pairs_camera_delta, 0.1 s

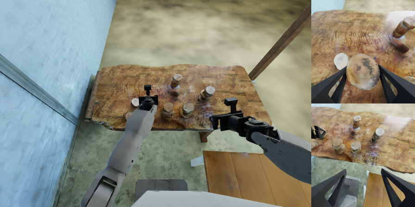R 317 67 630, -10 -14 98, 99 -15 8, 89. L -48 -31 874, -5 -24 97, 100 -6 3, 76. Head 0 58. Camera 849, 0 -53 -85

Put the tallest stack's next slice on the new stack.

R: position x=-1 y=+2 z=+0 rotation rx=-0.2 ry=-0.1 rz=+0.0 | L: position x=-30 y=-5 z=+10 rotation rx=+0.1 ry=-0.6 rz=-0.2 grip=-40
